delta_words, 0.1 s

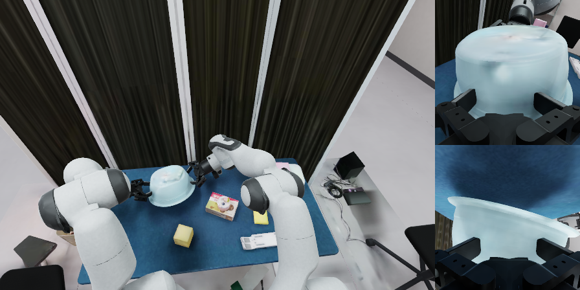R -150 1000 704, -84 42 -34, 35 -6 -93, 85. L -321 998 641, 88 34 33, 43 -28 -86, 85. Camera 1106, 1 72 69, 100 -2 0

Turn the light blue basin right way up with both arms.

R left 27 up 34 near 33 tipnear 16 ccw 1 tipright 1 L right 32 up 32 near 20 tipnear 12 cw 1 tipright 10 close 1
